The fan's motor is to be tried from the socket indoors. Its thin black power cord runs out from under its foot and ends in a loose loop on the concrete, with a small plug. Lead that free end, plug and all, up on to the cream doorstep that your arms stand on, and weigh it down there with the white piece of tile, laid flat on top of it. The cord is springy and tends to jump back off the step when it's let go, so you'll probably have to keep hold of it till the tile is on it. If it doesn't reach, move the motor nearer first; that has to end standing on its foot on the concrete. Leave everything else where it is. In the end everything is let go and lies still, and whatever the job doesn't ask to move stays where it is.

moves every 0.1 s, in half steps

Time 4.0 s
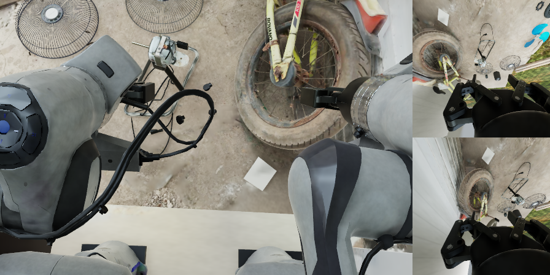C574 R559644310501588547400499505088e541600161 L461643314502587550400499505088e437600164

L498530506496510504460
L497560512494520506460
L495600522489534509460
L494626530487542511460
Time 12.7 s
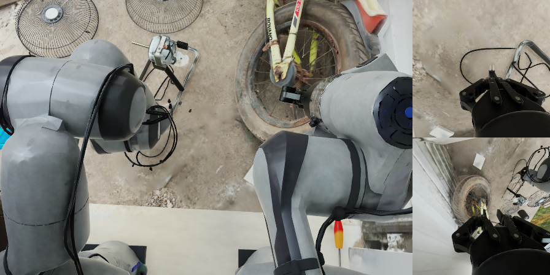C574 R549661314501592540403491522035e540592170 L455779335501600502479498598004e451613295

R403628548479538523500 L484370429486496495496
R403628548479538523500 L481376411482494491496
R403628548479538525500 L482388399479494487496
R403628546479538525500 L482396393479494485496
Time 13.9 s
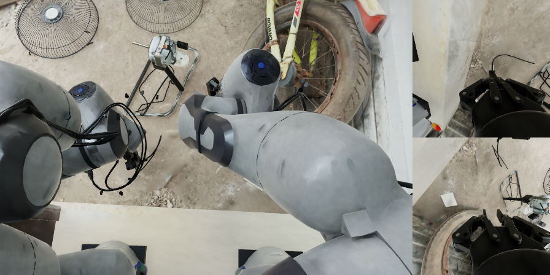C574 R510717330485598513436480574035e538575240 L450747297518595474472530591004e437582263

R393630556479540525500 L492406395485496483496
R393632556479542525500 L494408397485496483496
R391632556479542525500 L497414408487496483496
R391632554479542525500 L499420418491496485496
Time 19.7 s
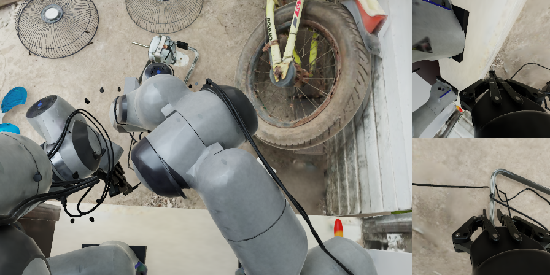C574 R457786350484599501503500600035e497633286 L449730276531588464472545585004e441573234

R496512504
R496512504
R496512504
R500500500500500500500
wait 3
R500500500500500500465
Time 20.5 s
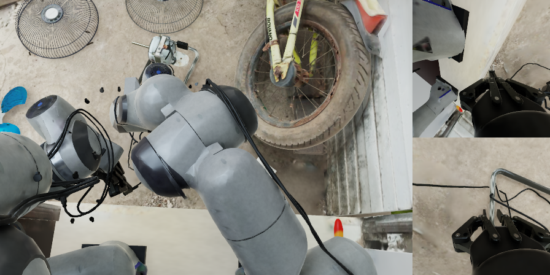C574 R457787350484599501503500600034e497634286 L449730276531588464472545585004e441573234

R500500500500500500465
R500500500500500500466
R500502494498500500482
R500502494498500500484
R500502494498500500484
R500502494498500500484
R500502494
R500502494
R500502494
R500502494
R500502494
R500502494
R500502494
R500502494
R500502494
R500502494
R500502494
R500502494
R505500488498498500490 L507500484494498502496
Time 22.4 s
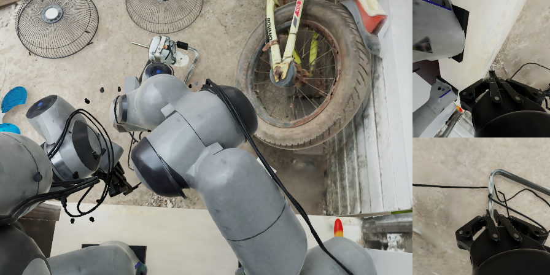C574 R457786351483599501503499600016e497634286 L449730276531588464472545585004e442573234

R511498483498494500490 L516498469486496501496
R520496471498488500490 L525496447478494501496
R530496460498484500490 L534494430470494498496
R543496444498476500490 L537494422466492498496
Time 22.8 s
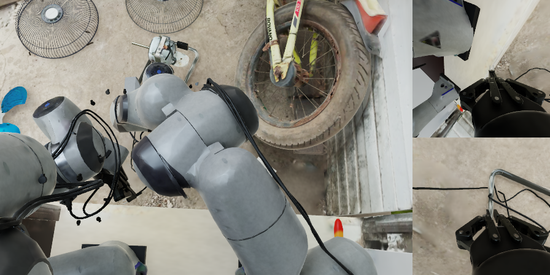C574 R457786350483599501501499600016e498633286 L452729270531585457469552579004e442573234

R556496429498472500490 L539494418464492498496
R565496420498470498490 L541494418462492498496
R569496414498470498490 L541494418462492498496
R569496412498472496490 L543496418462490498496
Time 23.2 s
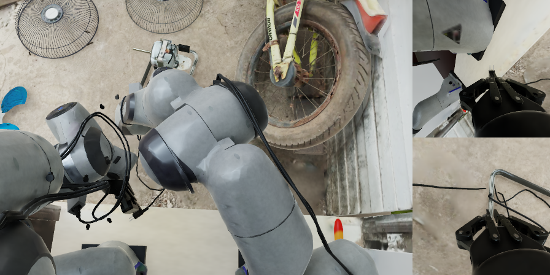C574 R460786346482598500494499600016e501631287 L458728259533576444465565568004e442573237

R500500500500500500490 L500500500500500500496
R500500500500500500490 L500500500500500500496
R491500510 L498498508
R491500510 L500494498
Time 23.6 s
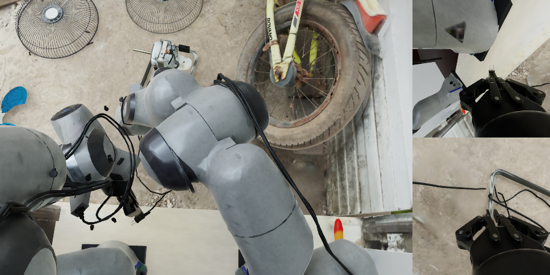C574 R461786346482598499493499600016e501631287 L458729258532575443464566566004e442574238

R491500510 L500494498
R491500510 L500494498
R491500510 L500494498
R491500510 L500494498
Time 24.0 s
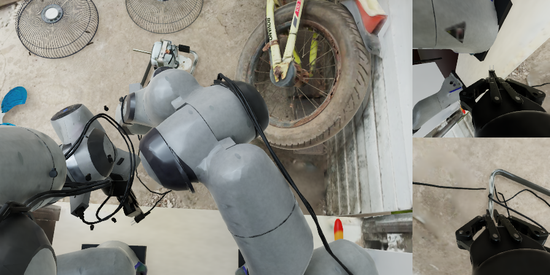C574 R461786346482598499493500600016e501631287 L458729258532575443464566566004e442574238

R491500510 L500494498
R491500510 L500494498
R493500510 L500494498
R495500510 L500494500
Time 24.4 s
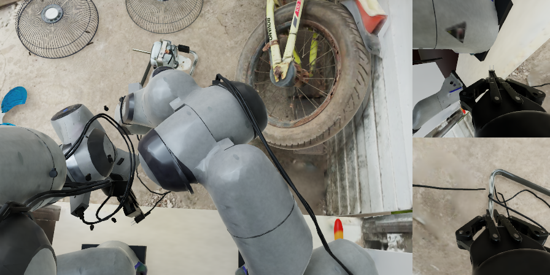C574 R460786346482598499494500600016e501631287 L458729258532575443464566566004e442574238

R495500510 L500494500
R495500510 L498496502
R495500510 L498496502
R497500510 L498496502
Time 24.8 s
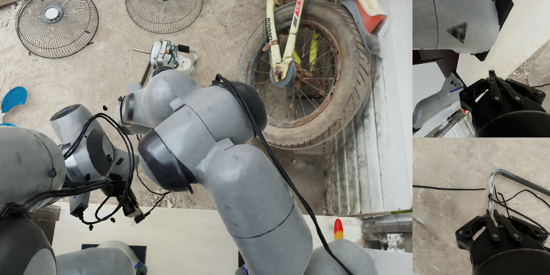C574 R460786346482598499494500600016e500631287 L458728258533575442465566566004e442574238

R497500510
R497500510
R497500510
R497500510
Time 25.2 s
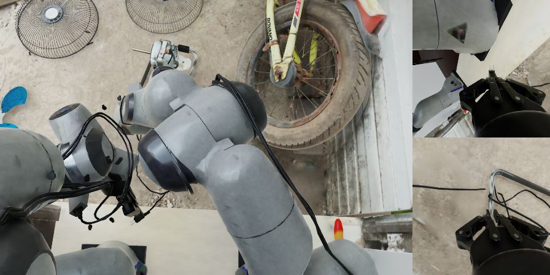C574 R460786346482598499494500600016e500631287 L458728258533575443465566566004e442574237

R497500510
R497500510
R497494510
R498488508
R500484506500496500490 L502502496
R502478504498496500490 L502502494
R506476496496494500490 L505502490496498500496
R513474491496492500490 L509502484494498500496
R521474481498488500490 L513502477490496499496
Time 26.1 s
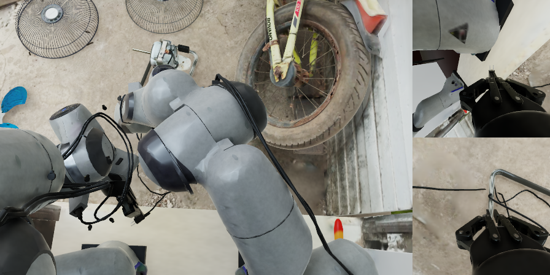C574 R460786346482598497494502600016e500631287 L458728257533575442465567566004e442574237

R528474472498484500490 L516502471488496499496
R536474462498480500490 L520504467484494499496
R545474453498478500490 L524506465482492499496
R551474443498478500490 L528508462482492499496
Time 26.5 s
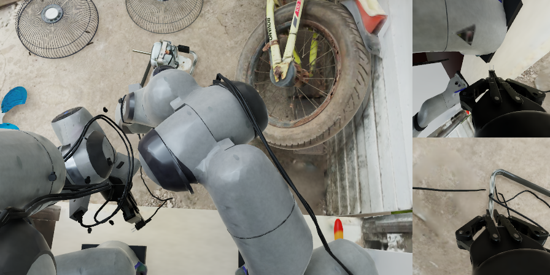C574 R461786345483598497489501599017e501630287 L459727253534571438467571562004e442574238

R556474437498478500490 L532512460480490499496
R558474433498480500490 L534516460478490501496
R558474431498480500490 L536518460478490501496
R558474429496480500490 L538520460478490503496
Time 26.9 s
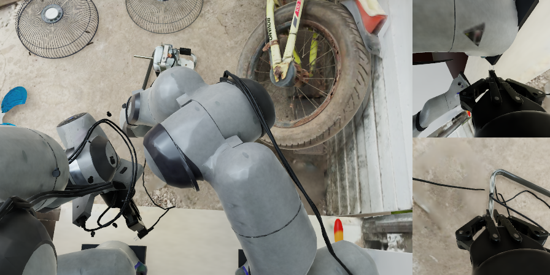C574 R465786341483598496483501598017e503628288 L462727247535566434466575557004e442574240

R560474427496482500490 L540520460476492503496
R560476427496482500490 L540522460476494503496
R500500500500500500490 L500500500500500500496
L500500500500500500496
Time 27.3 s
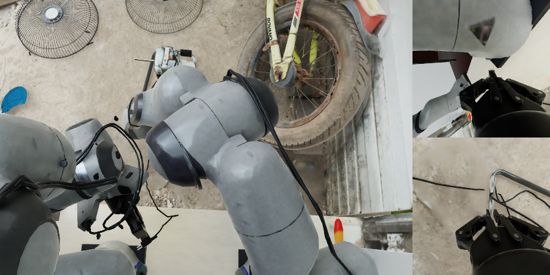C574 R466786339483598496481501598017e504628288 L463728243534562429466578552004e441575245

R498500504 L498498508
R498500504 L498500504
hold
hold
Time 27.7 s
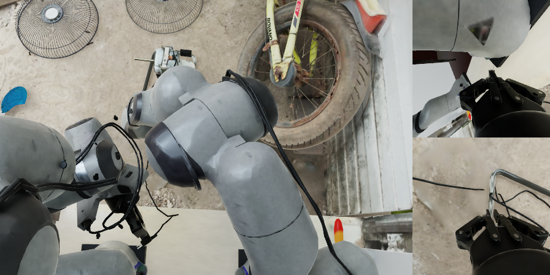C574 R466786340483598495481501598016e504628288 L463728243534563430466578553004e441575244

hold
R500496500
R502492500
R504490496502498500490
R509486490
R511486487
R515484483502496500490
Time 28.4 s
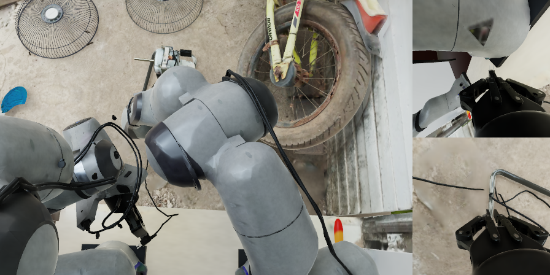C574 R466786340483598495481501598016e504628288 L463728243535563430465578552004e441575244

R519484477
R524484473502494500490
R526484467502492500490
R530484464500492500490
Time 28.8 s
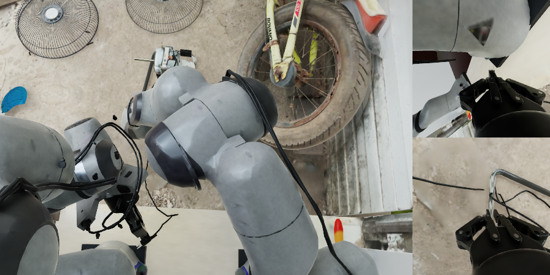C574 R466786340483598496481501598016e504628288 L463728243535563430466578553004e441575244

R534484458500490500490
R539484454500488500490
R541484448500488500490
R545484445498488500490
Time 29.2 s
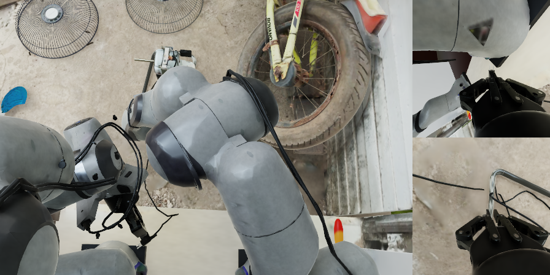C574 R467786339483598497479499598017e504627288 L463728243535563430466578553004e441575244

R547484443496488500490
R548484441496490500490
R545484443496490500490
R545484443496492500490
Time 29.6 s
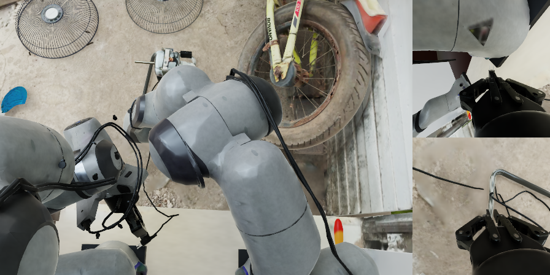C574 R468786338483598497477499597017e506627289 L463728243535563430466578553004e441575244

R548484441496492500490
R500500500500500500490
hold
hold
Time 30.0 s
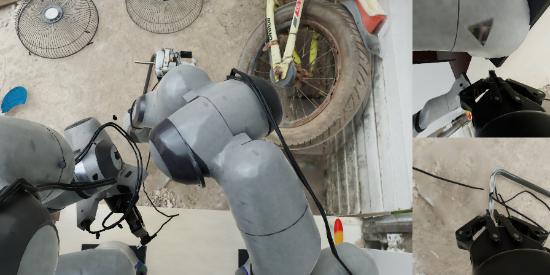C574 R468786338483598497477499597017e506627289 L463728243535563430466578553004e441575244

R500498500
R502496498
R502496498
R504494498
R504492496
R506490496
R506488496
R506486494
R508486494
R508484494
R508484494
R508478494
R508474494
R508466492
R508460492498500500490
R508452492496500498490
R510446493492500498490
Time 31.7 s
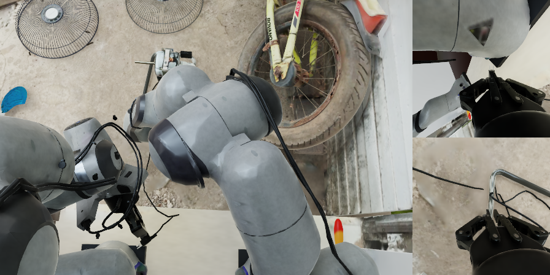C574 R468786338483598496478500597017e505626288 L463728243535563430466578553004e441575244

R508442492492500498490
R508438492492500500490
R510442493
R510448493
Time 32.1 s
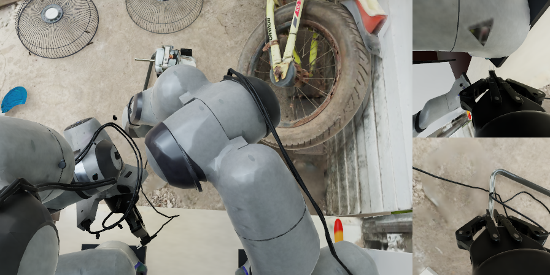C574 R468784338484598492478504598016e504625287 L463728243535563430466578553004e441575244

R512452493
R512456493
R512456493
R512456493
R512456493
